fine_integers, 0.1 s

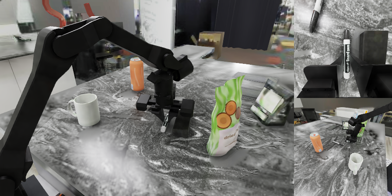R 463 -66 16, 24 10 -97, 39 -92 0, 12. Camera 27 -372 373, 66 60 -45, 66 -75 -3
46289,-6648,1603,-30067,-6151,-3957,1163

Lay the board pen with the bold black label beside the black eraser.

46171,-6683,1882,-30045,-6214,-3953,3001
